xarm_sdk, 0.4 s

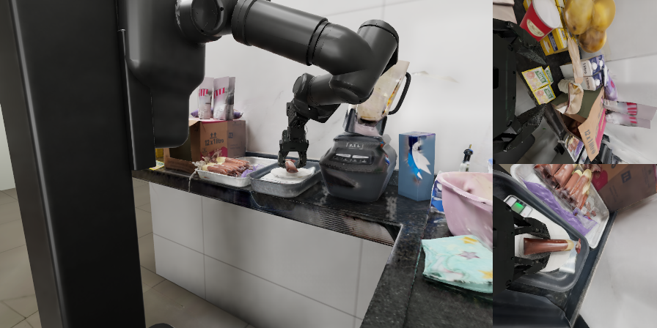R 410 -187 62, 52 32 -79, 53 -85 0, 37. L 264 545 161, 72 -41 -57, -48 -88 3, 95. Camera -508 -643 299, 79 57 -21, 58 -81 0
right.set_servo_cartesian([409.8, -186.8, 61.9, 179.8, -37.7, 32.1])
right.set_gripper_position(335)
left.set_servo_cartesian([264.2, 545.1, 160.9, 177.4, -55.5, -26.5])
left.set_gripper_position(850)

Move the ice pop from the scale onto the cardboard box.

right.set_servo_cartesian([410.1, -186.5, 63.7, 179.8, -37.9, 31.8])
right.set_gripper_position(0)
